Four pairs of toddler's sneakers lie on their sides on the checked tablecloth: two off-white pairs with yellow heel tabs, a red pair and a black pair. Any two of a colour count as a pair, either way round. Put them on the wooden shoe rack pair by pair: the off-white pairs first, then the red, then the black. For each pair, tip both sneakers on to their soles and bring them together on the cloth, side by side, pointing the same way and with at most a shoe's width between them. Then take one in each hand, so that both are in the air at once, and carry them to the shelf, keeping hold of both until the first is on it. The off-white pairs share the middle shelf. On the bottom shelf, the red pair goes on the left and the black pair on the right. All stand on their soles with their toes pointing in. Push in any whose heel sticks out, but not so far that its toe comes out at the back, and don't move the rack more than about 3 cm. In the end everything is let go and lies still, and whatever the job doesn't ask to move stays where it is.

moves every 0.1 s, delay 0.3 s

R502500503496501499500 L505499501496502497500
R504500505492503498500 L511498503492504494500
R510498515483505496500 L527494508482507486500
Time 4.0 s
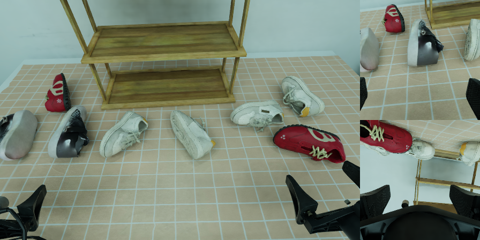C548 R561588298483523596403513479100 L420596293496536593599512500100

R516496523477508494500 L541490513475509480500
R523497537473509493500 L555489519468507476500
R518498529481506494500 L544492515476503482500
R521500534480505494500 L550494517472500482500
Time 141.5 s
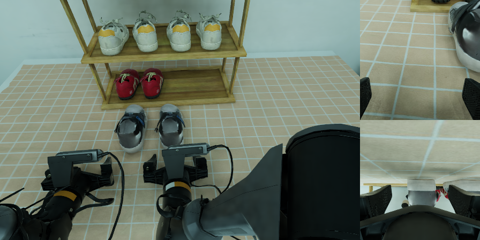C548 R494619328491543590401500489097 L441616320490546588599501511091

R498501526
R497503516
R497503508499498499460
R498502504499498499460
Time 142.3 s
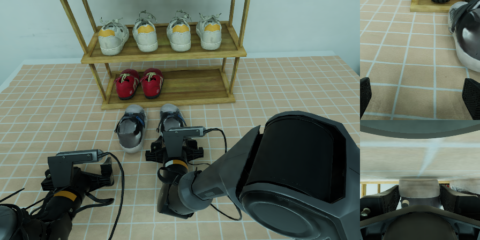C548 R493620342491538592400499491066 L441616320490546588599501511091

R505471502 L503500501501501500500
R512456503 L505500502
R536456505502500500490 L519499507502503500500
R558465507 L533499513504505500500
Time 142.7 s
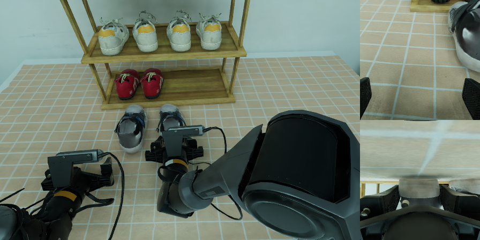C548 R493619342491540591401501489066 L442616320490546588599501511091

R574480507504501499490 L550500522505506500506
R577488508506502500490 L558502528506506499506
R559489510507501501490 L551505535505504499505
R542487514509501502490 L538507539504502499500
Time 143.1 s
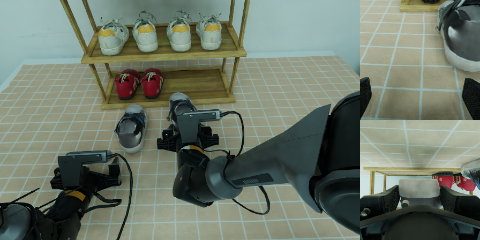C548 R508608344492539592400502491066 L450617323495544590600501506093

R521485514508500502490 L521506540503501500500
R509485511506499502490 L510505540
R503488507504499501490 L504503530
R502490504504500501490 L503502522
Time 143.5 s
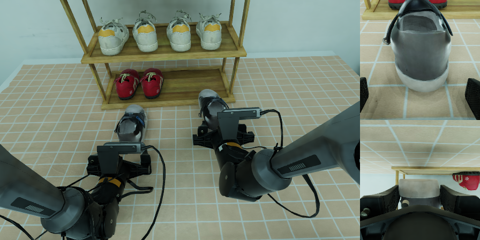C548 R525608348494536593400500494066 L463620335498540592600501502098

R501490503503500501490 L503501512499501500460
R501490503503500500490 L503500507499501500460
R501491503503500500490 L503499504499500499460
R501490503503500500490 L502499503499500499460
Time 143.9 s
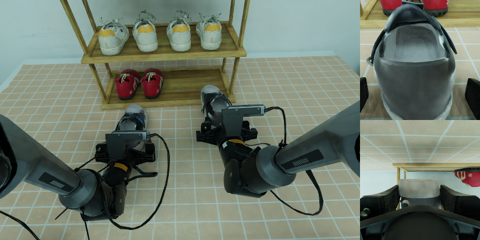C548 R525608349494535593400500493066 L463621342498539592600501502084

R501490503503500500490 L502494503499500499460
R501490503503500500490 L502488504499500500460
R500490509503500500490 L503473504
R500490516503500500490 L503459504
